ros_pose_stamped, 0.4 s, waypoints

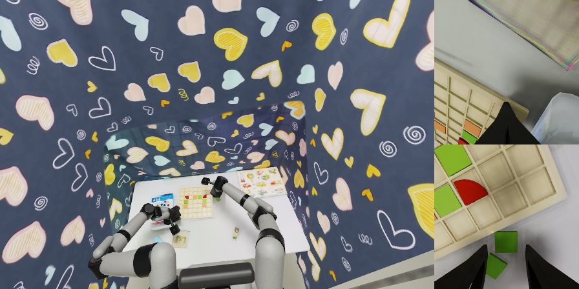R 530 -25 27, 11 21 -97, 88 -47 0, 37. L 398 198 18, 15 -36 -92, -28 88 -39, 0. Camera -87 -1 1164, 67 -4 -74, -8 -100 -1
right_pose: {position: {x: 0.5304, y: -0.0251, z: 0.0270}, orientation: {x: -0.851, y: -0.511, z: -0.102, w: 0.063}}
right_gripper: {position: 0.0373}
left_pose: {position: {x: 0.3981, y: 0.1984, z: 0.0180}, orientation: {x: -0.152, y: 0.968, z: -0.193, w: 0.045}}
left_gripper: {position: 0.0000}

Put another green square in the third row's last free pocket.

right_pose: {position: {x: 0.5324, y: -0.0266, z: 0.0148}, orientation: {x: -0.847, y: -0.519, z: -0.099, w: 0.059}}
right_gripper: {position: 0.0389}
left_pose: {position: {x: 0.3951, y: 0.2001, z: 0.0151}, orientation: {x: -0.153, y: 0.969, z: -0.189, w: 0.041}}
left_gripper: {position: 0.0001}
